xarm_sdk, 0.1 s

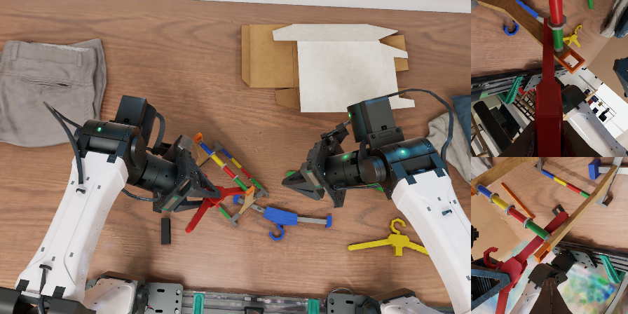R 224 -43 214, -7 77 -64, -52 -57 -63, 0. L 189 92 221, -15 -79 -60, 48 -58 66, 16. Camera 48 39 921, 29 2 -96, 6 -100 0
right.set_servo_cartesian([223.8, -43.4, 214.4, -135.1, 26.2, -18.7])
right.set_gripper_position(0)
left.set_servo_cartesian([188.7, 91.7, 220.9, 132.2, 27.6, 12.3])
left.set_gripper_position(144)

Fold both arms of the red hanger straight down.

right.set_servo_cartesian([225.7, -39.8, 222.8, -133.2, 27.1, -17.8])
left.set_servo_cartesian([184.6, 86.5, 232.3, 129.4, 28.1, 11.4])
left.set_gripper_position(0)
